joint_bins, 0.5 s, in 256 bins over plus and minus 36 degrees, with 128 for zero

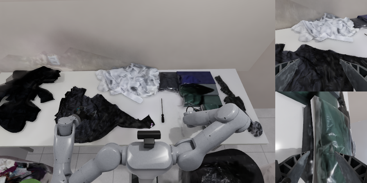R joints -119 49 79 -133 136 9 -62, 309 -447 110, 29 -67 -69, -6 -73 68, 49. L joints 151 -37 -160 -120 -57 41 -38, 353 395 206, 76 -32 -57, -38 -92 1, 83. Camera -200 39 1247, 56 1 -83, -1 -100 -2

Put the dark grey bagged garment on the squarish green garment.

136 132 133 119 138 130 123 155 128 128 128 128 128 128 128 255
